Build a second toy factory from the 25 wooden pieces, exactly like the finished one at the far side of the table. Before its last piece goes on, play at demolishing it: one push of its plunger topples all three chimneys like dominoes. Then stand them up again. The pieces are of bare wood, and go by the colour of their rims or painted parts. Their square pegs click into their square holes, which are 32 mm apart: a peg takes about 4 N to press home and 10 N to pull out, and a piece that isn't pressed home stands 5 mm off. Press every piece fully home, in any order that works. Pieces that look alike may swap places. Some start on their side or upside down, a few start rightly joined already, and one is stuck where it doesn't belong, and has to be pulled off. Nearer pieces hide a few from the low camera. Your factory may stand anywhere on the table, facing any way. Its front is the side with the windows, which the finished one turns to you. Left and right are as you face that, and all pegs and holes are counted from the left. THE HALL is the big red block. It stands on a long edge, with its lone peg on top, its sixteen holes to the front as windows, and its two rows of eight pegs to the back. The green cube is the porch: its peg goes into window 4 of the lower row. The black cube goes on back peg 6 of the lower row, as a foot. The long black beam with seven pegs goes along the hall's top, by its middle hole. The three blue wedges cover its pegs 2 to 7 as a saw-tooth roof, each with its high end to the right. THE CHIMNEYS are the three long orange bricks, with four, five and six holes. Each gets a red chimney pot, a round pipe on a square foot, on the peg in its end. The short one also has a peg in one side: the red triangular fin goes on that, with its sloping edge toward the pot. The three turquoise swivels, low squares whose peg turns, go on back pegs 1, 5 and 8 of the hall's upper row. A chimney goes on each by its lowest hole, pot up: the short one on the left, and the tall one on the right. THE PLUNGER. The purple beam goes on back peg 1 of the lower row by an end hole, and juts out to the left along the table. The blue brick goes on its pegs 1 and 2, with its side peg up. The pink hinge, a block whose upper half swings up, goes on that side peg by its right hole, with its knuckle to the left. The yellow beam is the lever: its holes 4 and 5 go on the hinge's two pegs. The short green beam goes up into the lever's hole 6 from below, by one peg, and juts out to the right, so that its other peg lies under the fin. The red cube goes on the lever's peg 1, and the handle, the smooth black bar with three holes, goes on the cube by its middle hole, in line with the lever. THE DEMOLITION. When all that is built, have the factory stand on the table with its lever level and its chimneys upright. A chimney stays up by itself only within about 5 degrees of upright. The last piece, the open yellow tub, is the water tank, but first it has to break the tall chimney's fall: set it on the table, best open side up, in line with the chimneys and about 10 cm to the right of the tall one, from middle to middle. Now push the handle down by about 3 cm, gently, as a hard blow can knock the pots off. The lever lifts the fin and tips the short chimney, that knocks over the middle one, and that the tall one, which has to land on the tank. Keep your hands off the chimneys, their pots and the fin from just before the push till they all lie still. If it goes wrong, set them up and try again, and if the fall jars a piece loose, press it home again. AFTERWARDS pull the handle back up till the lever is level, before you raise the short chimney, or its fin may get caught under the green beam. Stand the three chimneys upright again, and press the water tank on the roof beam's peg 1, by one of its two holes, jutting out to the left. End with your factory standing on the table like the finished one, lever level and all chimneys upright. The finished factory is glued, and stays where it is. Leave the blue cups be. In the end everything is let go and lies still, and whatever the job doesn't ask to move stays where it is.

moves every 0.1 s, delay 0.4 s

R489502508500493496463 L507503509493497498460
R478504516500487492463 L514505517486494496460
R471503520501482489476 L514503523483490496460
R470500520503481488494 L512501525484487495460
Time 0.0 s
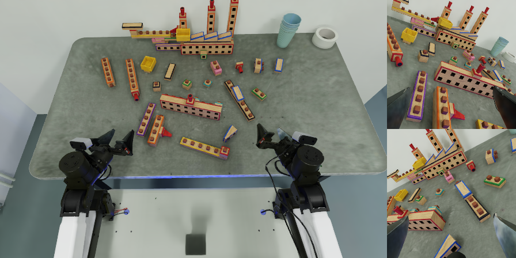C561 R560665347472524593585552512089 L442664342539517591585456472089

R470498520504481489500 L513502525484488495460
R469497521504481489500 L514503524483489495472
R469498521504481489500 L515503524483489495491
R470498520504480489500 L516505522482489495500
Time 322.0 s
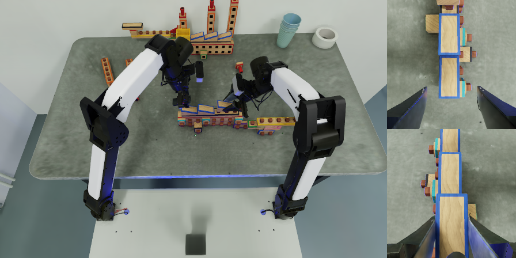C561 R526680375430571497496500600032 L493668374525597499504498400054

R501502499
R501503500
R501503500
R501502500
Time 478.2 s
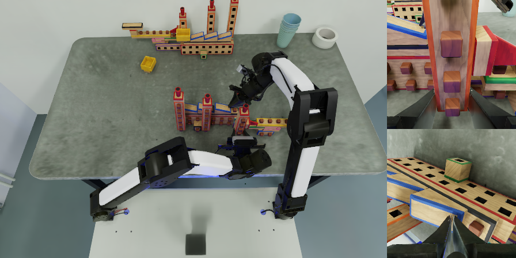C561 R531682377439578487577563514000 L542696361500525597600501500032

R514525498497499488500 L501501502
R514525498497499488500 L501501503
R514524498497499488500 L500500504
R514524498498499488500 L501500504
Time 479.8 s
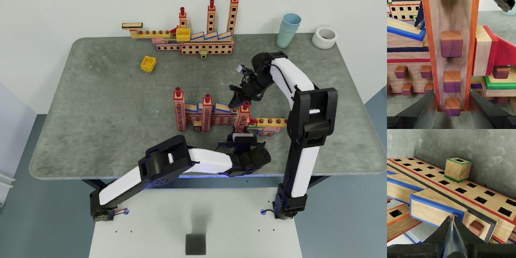C561 R531682377439578487577563514000 L543696363500526597600502499032

R514525498497499488500 L493497511501497498490
R514525498497499488500 L492497513501496498490
R514525497497499488500 L491496514501496498490
R514524497497499488500 L490496515501495498490
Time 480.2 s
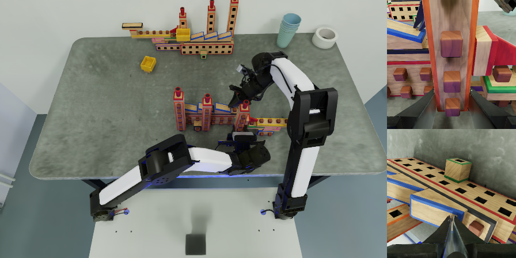C561 R531682377439578487577563515000 L543696365500526597600501499032

R514524497497499488500 L490496516501495498490
R514525497497499488500 L488495518502494498490
R514525496497499488500 L486495520502494498490
R515525496497499488500 L486494520502494498490
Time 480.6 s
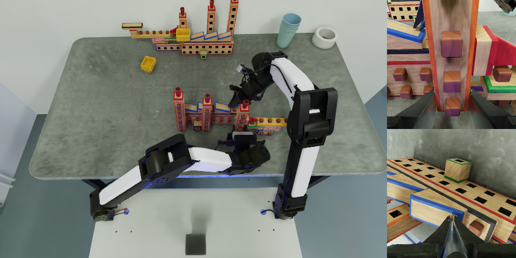C561 R531682378439578487577563515000 L543696365500526597600501499032

R515525495496499488500 L486494520502494499490
R500500500500500500500 L500500500500500500490
R500500500 L500500500
R500502499 L499500502
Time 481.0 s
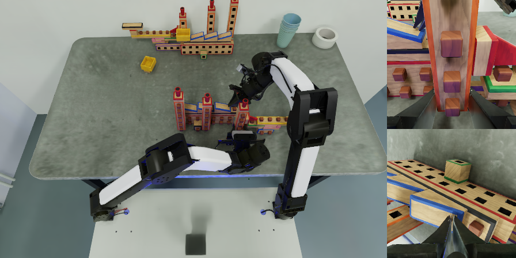C561 R531682379438578489576563516000 L543696366501526597600500499032

R502504499 L499500502
R498498500500500501500 L499499502500499500517
R496493501501500503500 L499499502500499500517
R494489501501500505500 L499500502500500500515
R495491501501500503500 L498502500
R496492501501500503500
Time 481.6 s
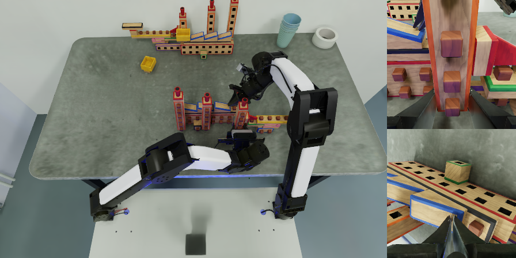C561 R531682379438578489576563516000 L542696367501526597600499499032

R496492501502500503500
R495491502502500503500
R495491502502500503500
R496492502501500503500
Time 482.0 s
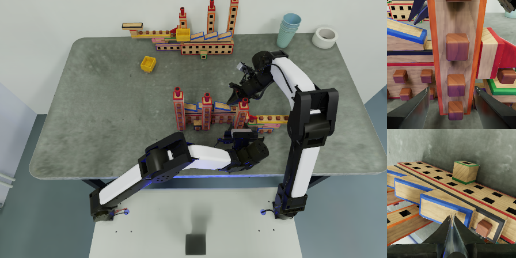C561 R530680379435575489574566516000 L542696368500526597600499500047

R496492503502500503500
R498495502
R499497502
hold
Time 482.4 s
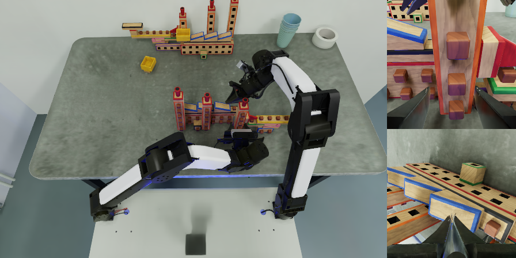C561 R528677379432573490571568516000 L542696367500526597600500500047

hold
hold
R515501500499499495500 L501499499
R530503500497499491500 L502499499
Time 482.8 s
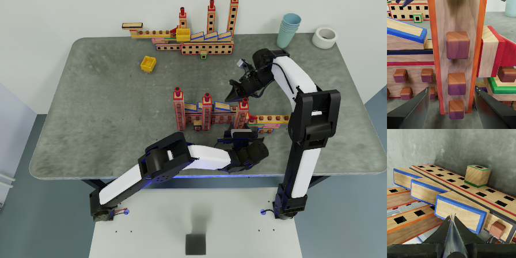C561 R528676379431572491570570517000 L542696367500526597600500500047

R535506499496499489500 L501499499
R534499498498499492500
R533489498500499495500
R525490499501500497500
R526490496503502496500
R529487493506503494500
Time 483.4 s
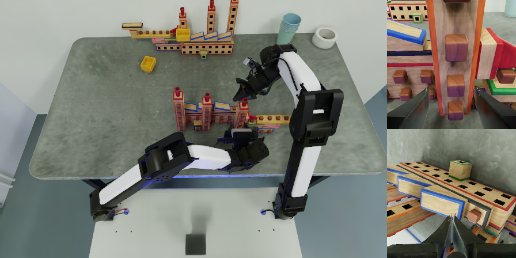C561 R536675380437577490575564515000 L542696368500526597600500500047

R531486493507504494500
R532488491508505493500 L500490490500499499500
R533489488509506492500 L500481481
R529490491509505492500 L500479480
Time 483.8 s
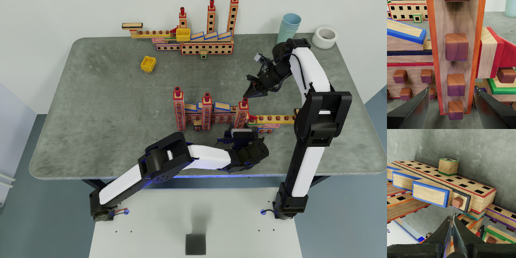C561 R546671380439579494577561516000 L542696367500526596600500500047

R527490492509506492500 L499474485502499494526
R530491490510507492500 L498470489502498490526
R528490491509506493500 L498471493502497490515
R516495497505503495500 L498469496503497487500
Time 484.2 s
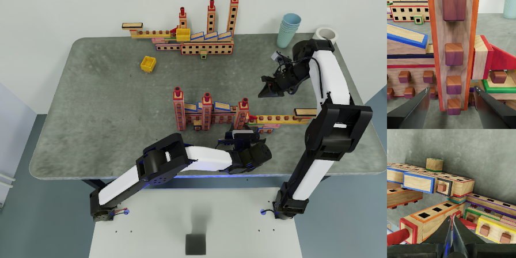C561 R557665377445583507583554516000 L543692363501526596600499500047

R506502500501500497500 L499467496503498485500
R503503500 L499473498503498487500
R503503500 L498471498503497486500
R502503500 L496469497503497484500
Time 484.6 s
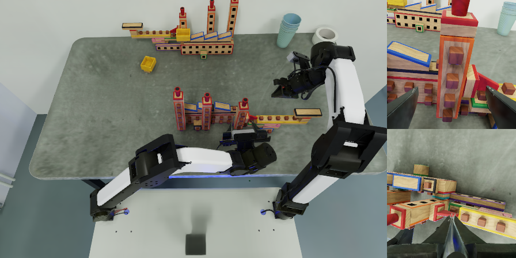C561 R566660374452585521587546515000 L543681360502524597599487502072

R502503500 L497474498503498487500
R502502500 L496471498503498486500
L495470497502498485500
L495474497502498487500
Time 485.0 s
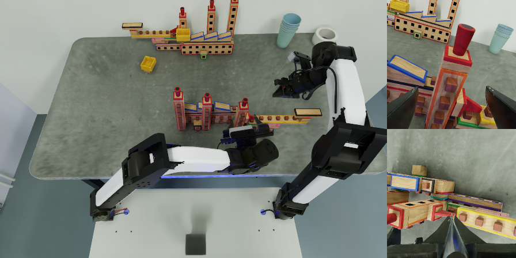C561 R567660374452585521588545515000 L543670359503520598595469503072

L494472497502498485500
L493470497502498484500
L494475497502498487500
L492474497502498486500
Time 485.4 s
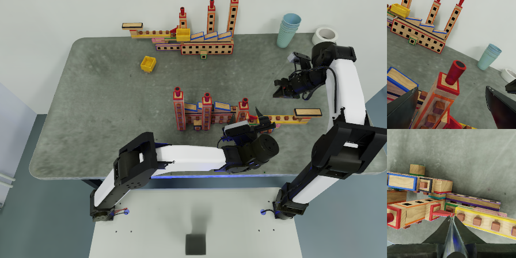C561 R567661374453586521588544515000 L542660358505516599589454503072

L491472496502498485500
L492475497502499487500
L491473496502499486500
L489472496501498485500
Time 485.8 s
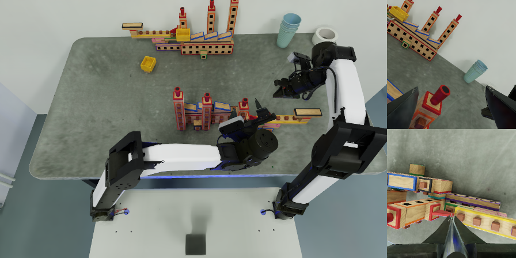C561 R567661374453586521588544515000 L540648357505512599578438504072

L491477496501498488500
L487477503501497487500
L484477509501496486500
L486480508501497488500
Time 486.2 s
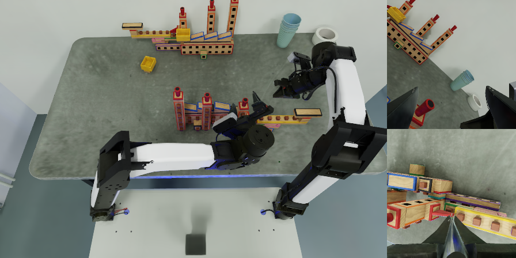C561 R567661374453586521588544515000 L537637356505508600564423503072

L484485518501495492500
L483491526501494495500
L480491533500493495500
L488493521500496496500
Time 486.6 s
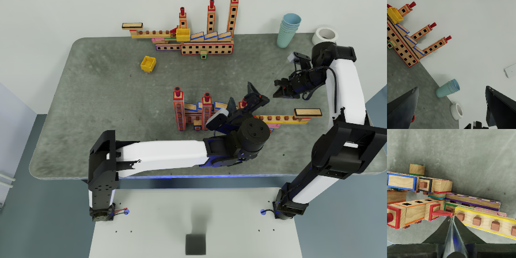C561 R567661374453586521588544515000 L532628356503506600549413503072

L488494520500496496500
L485494524500495497500
L479493531501494496500
L486497521500496498500
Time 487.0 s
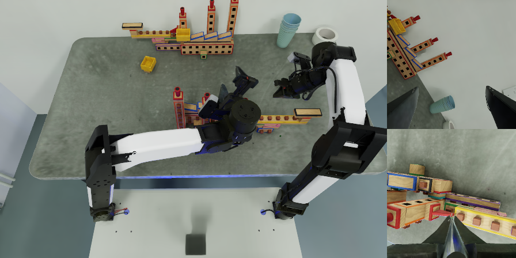C561 R567661374453586521588544515000 L526624365496504600542409506072

L487497519500497498500
L483495522500496497500
L477493529501494496500
L483495520500496498500
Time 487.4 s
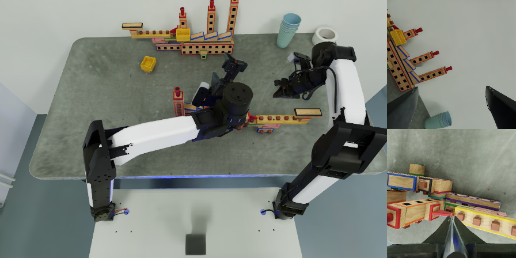C561 R567661374453586521588544515000 L518621375487504599535407508072

L485496518500496498500
L481496521500496499500
L475495527501494498500
L483498520500496499500
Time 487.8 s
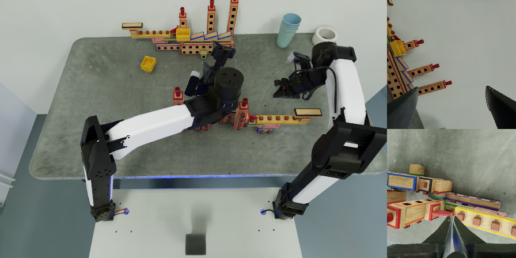C561 R567661374453586521588544515000 L512619382481504598530405510072

L488503520498499504500
L488510526496501509500
L487513530495501511500
L488516531493503515500
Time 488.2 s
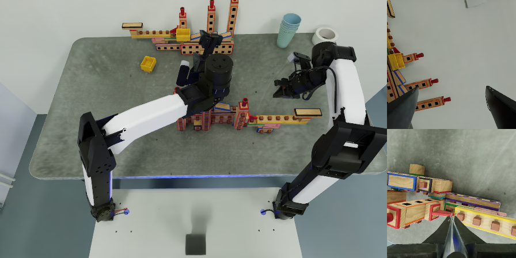C561 R567661374453586521588544515000 L502616391472503596525404511072

L492521530491505519500
L493525531489507522500
L491527531489507523500
L495518520492505515500
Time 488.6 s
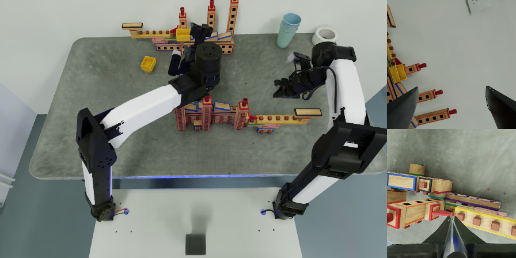C561 R567661374453586521588544515000 L495618400471505595531406514073

L495519519492505514500
L492523522491506516500
L494520518493506514500
L490521519492505515500
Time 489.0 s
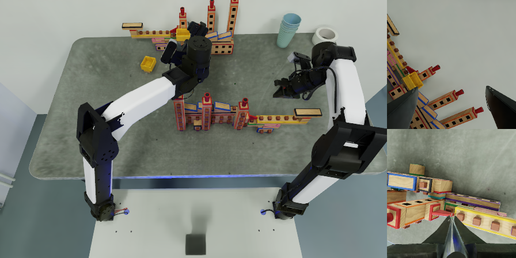C561 R567661374453586521588544515000 L491625411475510596552417522072

L489524521491506516500
L493522517492506513500
L488523517492506513500
L486524519491507515500
